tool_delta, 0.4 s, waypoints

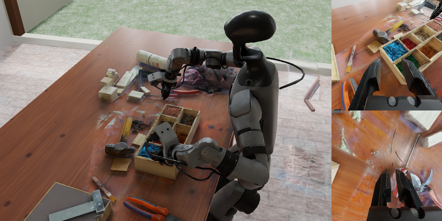R -9 809 1198, -25 97 3, -21 -8 97, 12. L -28 711 753, -51 53 68, 80 -1 60, 39. Camera 837, 0 59 80, 100 0 0

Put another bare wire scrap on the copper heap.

R494497520500501500499 L500500500500500500501
